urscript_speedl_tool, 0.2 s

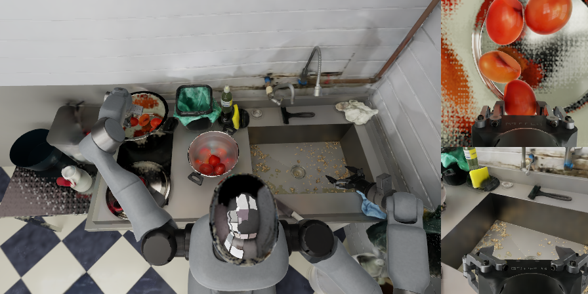R 479 983 434, -36 60 72, 90 4 42, 102. L -496 1090 770, -19 94 28, -16 26 -95, 49. Camera 1150, -1 87 49, 100 1 0

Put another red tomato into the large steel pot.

speedl(in_tool([0.000, 0.000, 0.000, 0.00, 0.00, 0.00]), a=5) # right
rq_move(0) # right
speedl(in_tool([-0.001, -0.005, -0.003, 0.00, 0.00, 0.00]), a=5) # left
rq_move(145) # left
